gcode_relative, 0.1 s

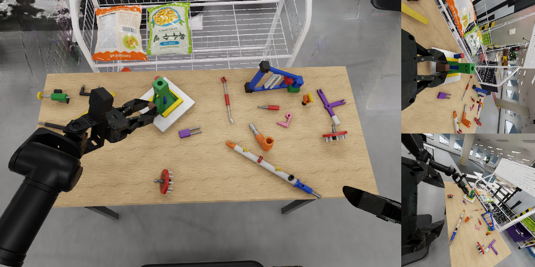R 264 -261 304, 55 57 -61, 0 -73 -68, 94. L 574 142 56, 60 -63 -50, -71 -70 3, 21. Camera 157 10 846, 38 -2 -92, -3 -100 0

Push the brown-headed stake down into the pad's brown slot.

T2 G91 G1 X0.0 Y0.0 Z-1.5 A0.0 B0.0 C0.0 S0.0
